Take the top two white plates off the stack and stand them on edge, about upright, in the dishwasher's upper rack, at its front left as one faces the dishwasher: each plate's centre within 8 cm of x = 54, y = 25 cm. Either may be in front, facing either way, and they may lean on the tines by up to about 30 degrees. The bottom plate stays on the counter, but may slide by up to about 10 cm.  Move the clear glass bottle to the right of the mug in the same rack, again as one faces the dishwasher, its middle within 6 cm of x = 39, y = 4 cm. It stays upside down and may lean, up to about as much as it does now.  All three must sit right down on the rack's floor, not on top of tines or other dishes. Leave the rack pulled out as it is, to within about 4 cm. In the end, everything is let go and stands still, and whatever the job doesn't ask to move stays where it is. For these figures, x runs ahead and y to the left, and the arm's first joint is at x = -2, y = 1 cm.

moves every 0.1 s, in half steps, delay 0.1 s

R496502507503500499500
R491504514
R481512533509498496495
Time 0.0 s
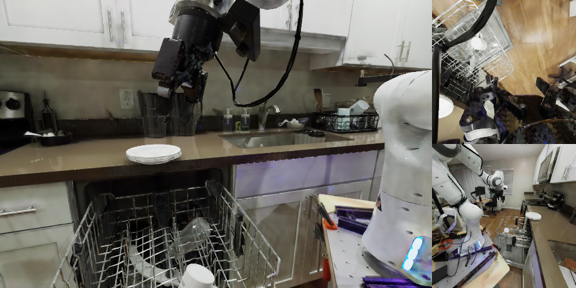C513 R482514338474595484478478405084e615422344

R470516552513496494495
R451524578521496489490
R436526594526494488494
R420534613531492484487
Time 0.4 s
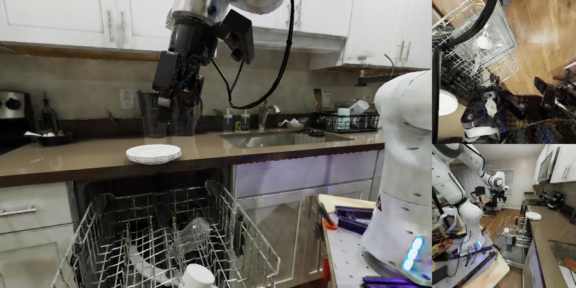C513 R479517347477597492479487403072e608422345

R412540622533492481492
R408542628534494479486
R406544630534494479492
R406542630535494477486
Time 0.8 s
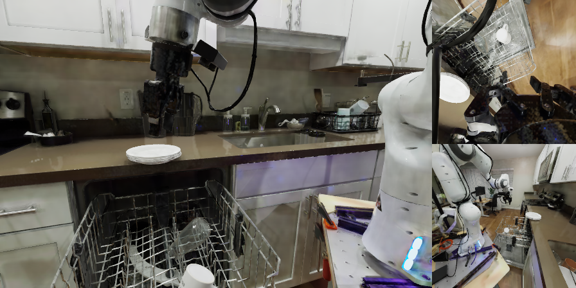C513 R468524365484598509483506402056e593422349

R406540630535494477492
R405540632535496477486
R406538635535496477492
R408540636534496479487
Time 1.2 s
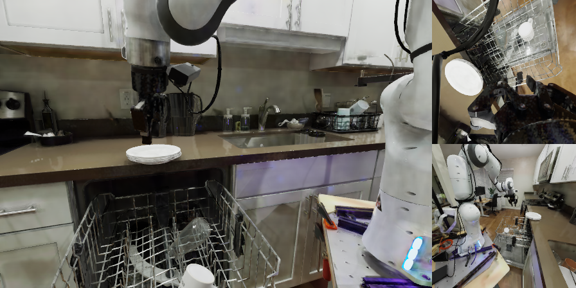C513 R458529382491597524489523403042e577426354

R412540633535498482493
R421540625531498484490
R430540615528498485500
R444536597522500488494
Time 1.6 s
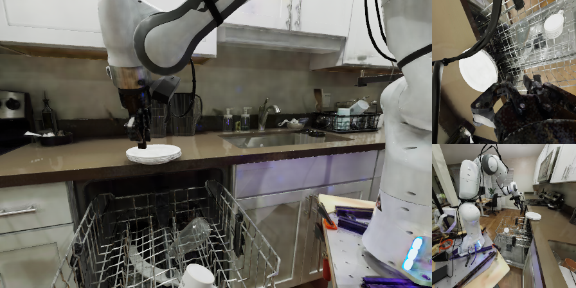C513 R447538402498592539495539408027e560434360

R455530583518500490500
R468522562514500492500
R478516550510500495500
R485506535508500495500
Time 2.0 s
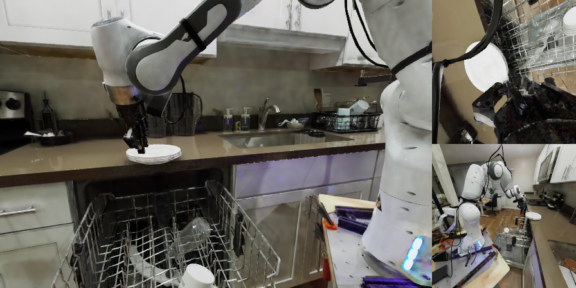C513 R443544412501590544496544410026e553440364

R487500528507500497500
R489494521507500497500
R489492517507498497500
R490492515506498499500
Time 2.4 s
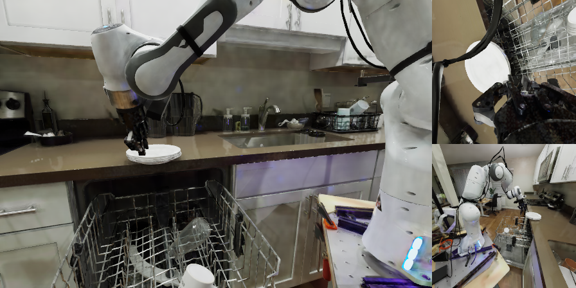C513 R443545414501589545495545411026e551441364

R491492514
R491492514
R491492514
R491492514
R493494512
R493496507
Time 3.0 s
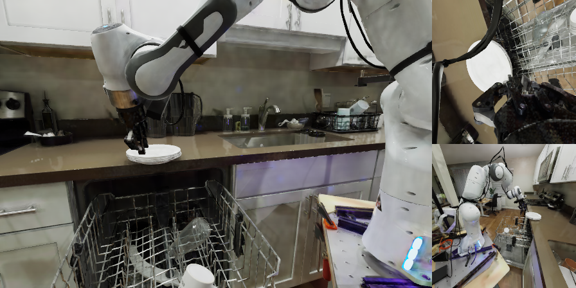C513 R442544415501589546496546411026e551442364

R496498502
hold
hold
hold
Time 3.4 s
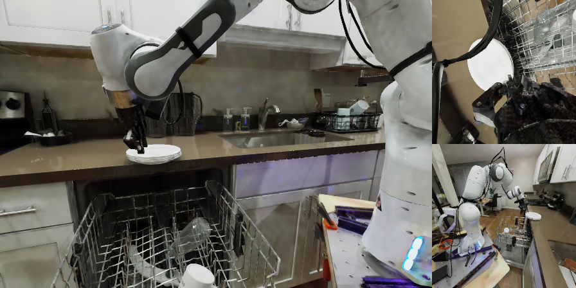C513 R441544415501589546496546412026e551442365

hold
R502504504
R501512510
R499526521
R495540530
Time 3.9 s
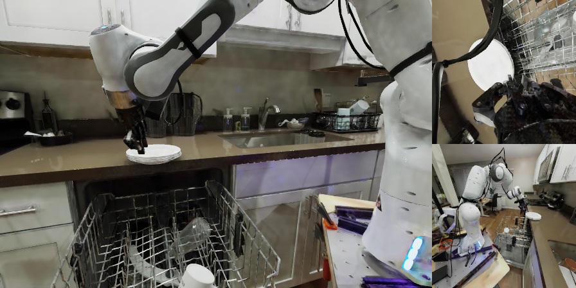C513 R442545416502588547496547412026e550443365

R491546532
R487548532
R485538524
R487526518
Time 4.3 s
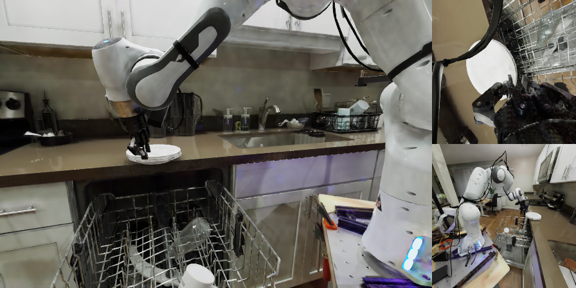C513 R442551420504588548497548412026e548445366

R487514509
R490506505
R491502504
R491502504
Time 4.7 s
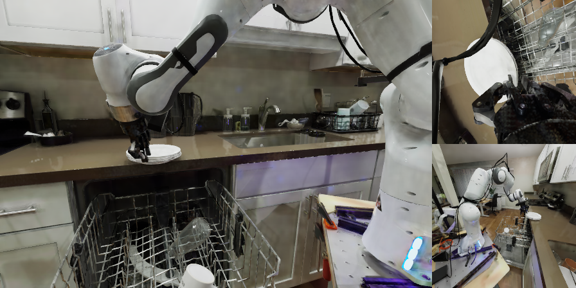C513 R442553422504588548497548412026e546447367

R491502504
R492502502
R492504502
R493504503
R493504503
R493504503
R493504503
R493504503
R496504502
R499504502
R501504498
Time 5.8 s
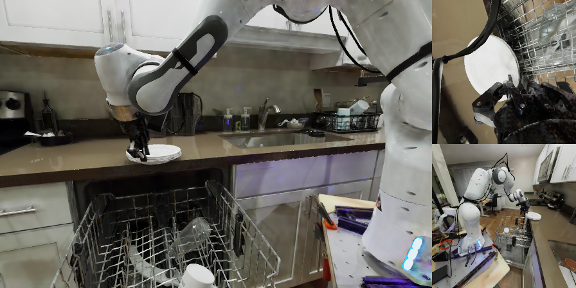C513 R440553423502588547496547412026e546447367

R501502494
R503502492
R503502492
R504502493
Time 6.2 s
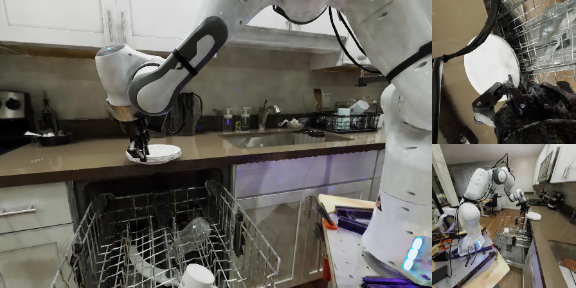C513 R440553423502588547496547412026e546447367

R503500495
R503500495
R503500495
R503500495
R503500495498500499474
R503500495498500499474
R505500496498500499478
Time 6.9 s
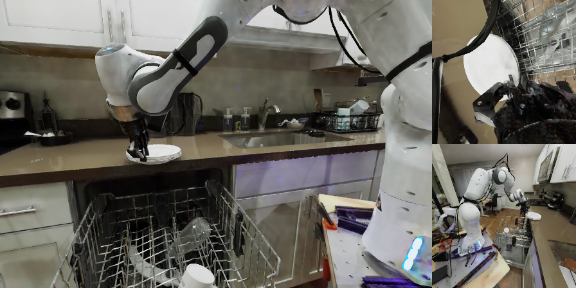C513 R440553422501588547497547412013e546447367

R505500496500502500488
R505500496500502500493
R505500496500502500493
R505500496500502500493
R505500496
R505500496
R505500496
R505500496
R505496496
R505490496503502499493
R504476493506502499493
R505462492508502498493
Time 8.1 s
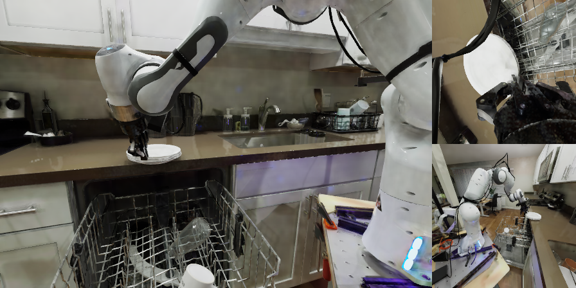C513 R440553422501588547497547412008e546447367

R506450483513502499493
R508442476515502498493
R507444462518504497494
R510452454518504497494
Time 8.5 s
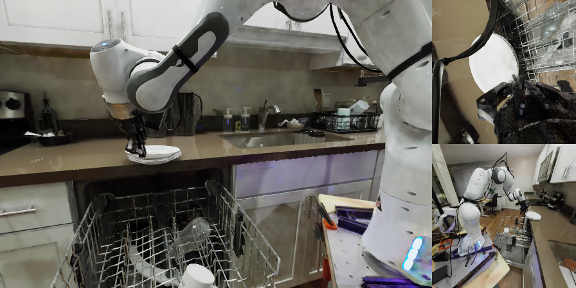C513 R439549419501586552497552414006e547446365

R510462450518502497495
R512468451518502497495
R514478462518502497495
R515486472515504498496
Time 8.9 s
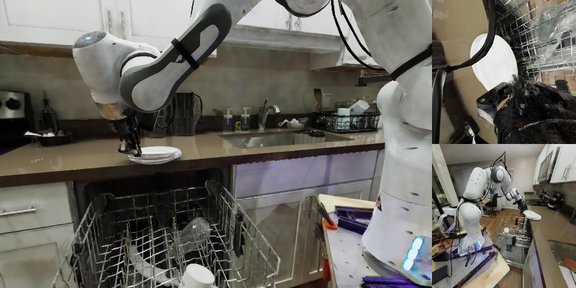C513 R438547411501582557498557418005e547445361

R515496488511504497496
R515504495508504498496
R514506500506504499496
R512510500
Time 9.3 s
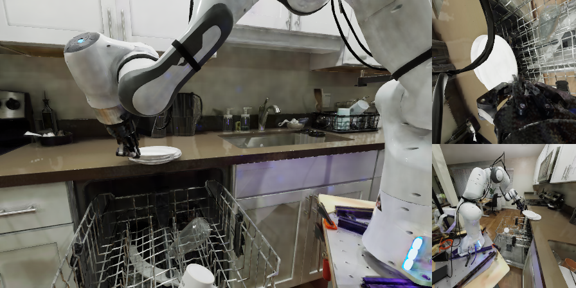C513 R439547409501580560497560420005e547445359

R512508500
R510508499
R510508499
R510506499
R510506499
R510506499
R510506499
R510506499
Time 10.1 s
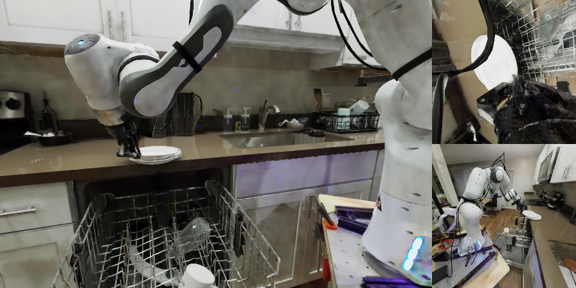C513 R439548409501579561497561421005e547445359

R508506498
R507506497
R507504497
R504504498
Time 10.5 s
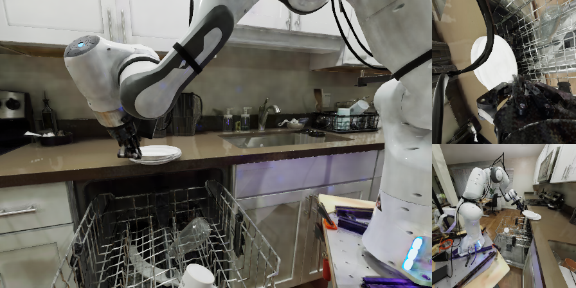C513 R439548409502579562497562421005e546445358

R504504498
R504502498
R504502498
R504502498
R504502498
R504502498
R504502498
R504502498
R504502498
hold
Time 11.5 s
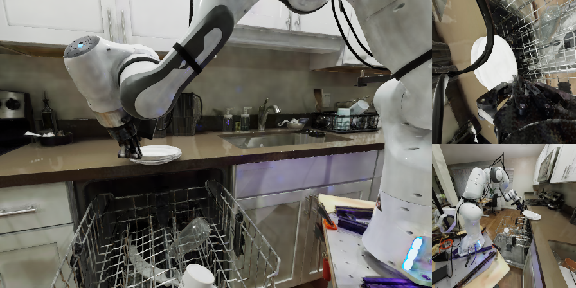C513 R440548409502578562496562422005e546445358

hold
hold
R501502498498500499526
R501502498498500499526
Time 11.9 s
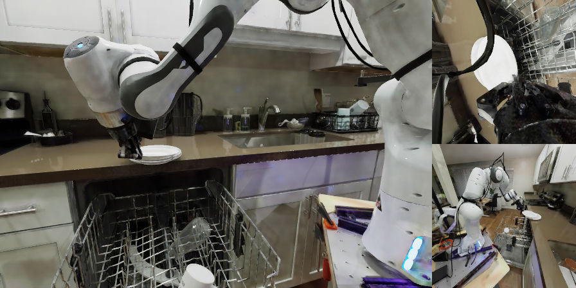C513 R440548409503578562496562422008e546445358

R499502497498500499523
R496496500498498499514
R493494500
R490490501
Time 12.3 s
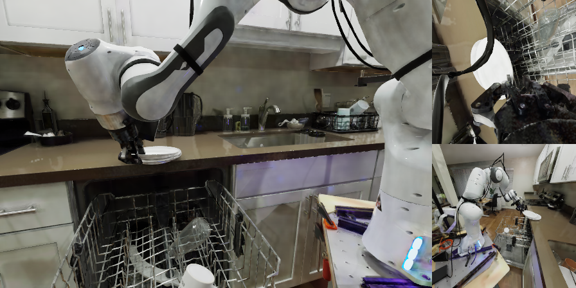C513 R441550409504579561496562421031e546445358

R489490503
R487490501
R487490501
R487490501
R487490501
R487488501
R489492507
R489494510
R488502519
R489508529
R488516538
R487520544
R483518539
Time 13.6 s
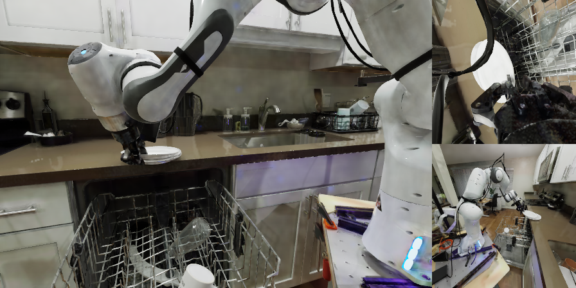C513 R443552412506579562496562422031e546445359

R479514534500494504500
R476508523500494504469
R475504517500492504469
R475504513500492504473
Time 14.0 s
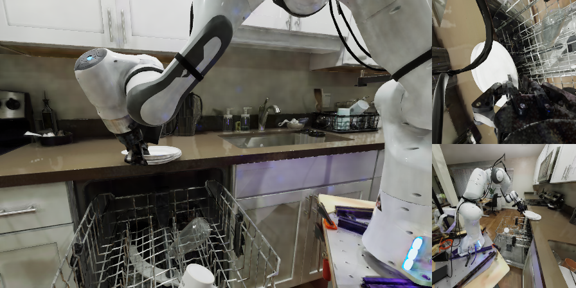C513 R443553414506579561495562421023e545446360

R476506508499492502483
R478510505499492502486
R482514503499492502487
R482516503499494502487
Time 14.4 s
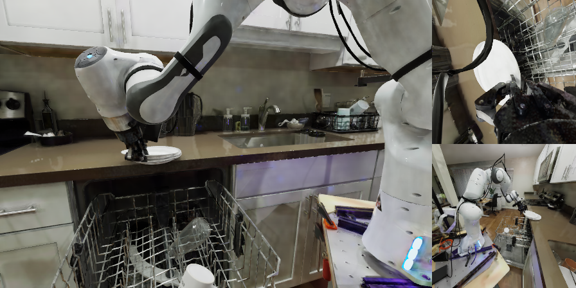C513 R442551416505578562495562422014e545446360

R482516503499494502490
R482516503499494502490
R482516503499494502490
R482516503499494502490
R483510501499494502490
R484506499498494503490
R484492495496494502490
R485478493496494502490
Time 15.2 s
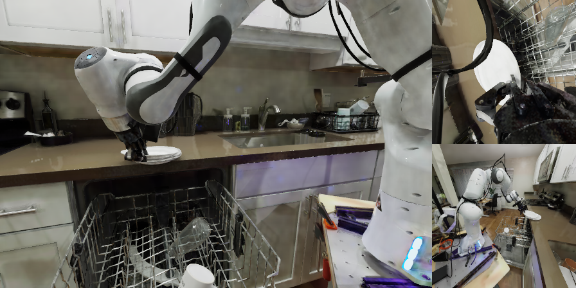C513 R442551416505578562496562422013e545446360

R487452487496496502490
R489428484
R496396481
R505372477497500501489
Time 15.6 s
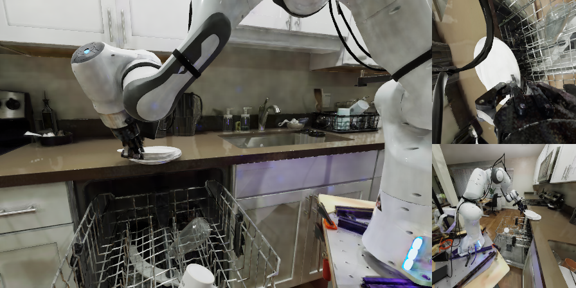C513 R439547414502578562497562422010e546445359

R516360463497500498491
R525356449495500497493
R533368421489498495495
R537374407489498495500
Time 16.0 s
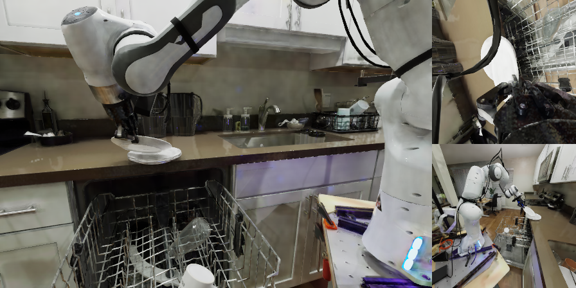C513 R438534409501580560497560420006e550441358

R542392387483496494500
R546408373478494493496
R549438373472492492496
R552460379468490491496
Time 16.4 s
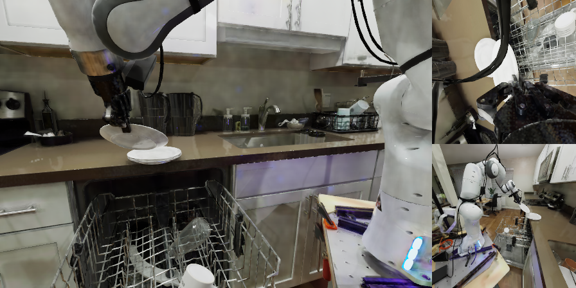C513 R440523388501587548501548413006e556436354

R553490394462488493496
R553510408458488492496
R548528419453486492496
R540536426449484494496
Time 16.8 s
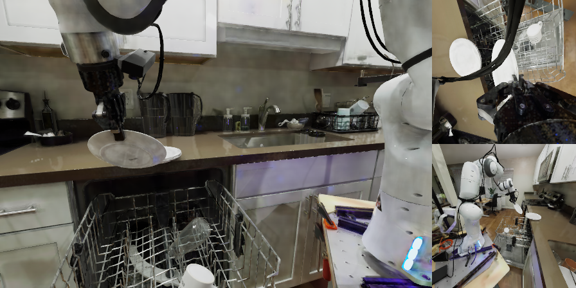C513 R444529371504596527509527404005e559435354

R535542430448482496496
R530544429447482498496
R526546424447482498496
R523550422447484498496
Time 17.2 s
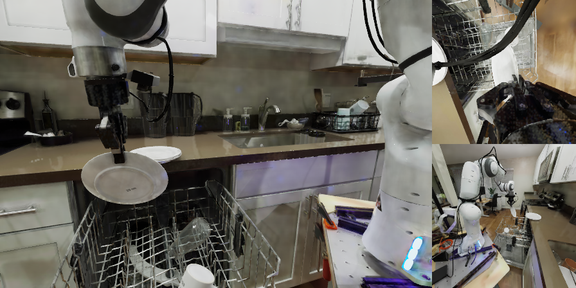C513 R448539360506600503517502401005e558435356

R520550427452484498496
R516550432454486497496
R513548442462488500496
R510546450468490501496
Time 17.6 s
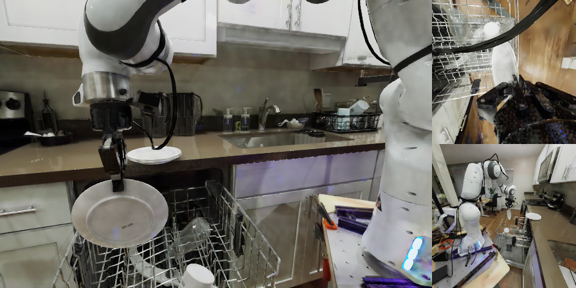C513 R450551349510597478523476406005e554438359

R508542460477492502496
R507540467483494501496
R505530473487496501496
R505520477491498504496
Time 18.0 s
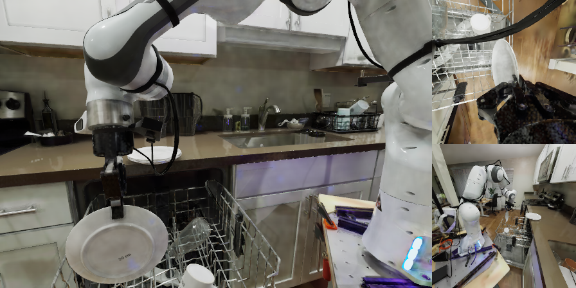C513 R452562343513593467527465410005e550443362

R503506483492500505496
R503494488495500504496
R504482493
R505474496
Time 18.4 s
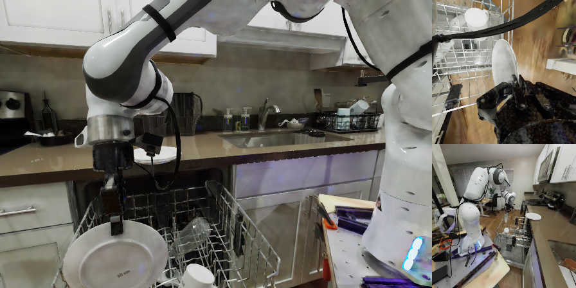C513 R452568341513592464527462412005e547445363

R504470498
R504470498
R504470498
R504470498
R504470498
R506470499
